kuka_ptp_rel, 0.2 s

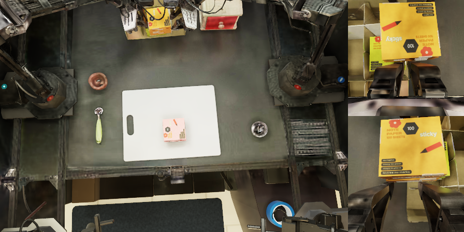R joints -35 16 11 35 38 -62, 222 -10 106, -3 58 -81, 100 7 1, 39. L joints 40 6 24 -34 38 61, 228 88 105, 1 -54 -84, -100 -2 1, 4. Camera -312 13 1002, 20 -1 -98, -5 -100 0

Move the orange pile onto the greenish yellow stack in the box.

R: PTP_REL {A1 -1.22, A2 2.85, A3 -4.14, A4 0.09, A5 1.92, A6 -0.82}
R: GRIP(39.8)
L: PTP_REL {A1 2.25, A2 0.96, A3 -0.95, A4 -0.29, A5 1.05, A6 1.97}
L: GRIP(3.2)
